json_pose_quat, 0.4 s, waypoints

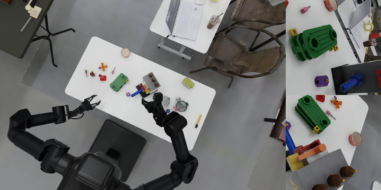R 512 -69 306, 38 55 -74, 58 -77 -26, 69. L 347 286 117, 82 -40 -41, -51 -83 -23, 44. Camera 423 -72 1383, 9 4 -100, 45 -89 0
{"right": {"position": [0.512, -0.069, 0.306], "rotation": [0.226, -0.898, -0.255, -0.278], "gripper": 0.069}, "left": {"position": [0.347, 0.286, 0.117], "rotation": [0.054, 0.788, -0.288, 0.541], "gripper": 0.044}}

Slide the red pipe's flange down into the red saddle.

{"right": {"position": [0.512, -0.070, 0.306], "gripper": 0.070}, "left": {"position": [0.479, 0.378, 0.075], "rotation": [0.146, 0.841, -0.366, 0.371], "gripper": 0.045}}
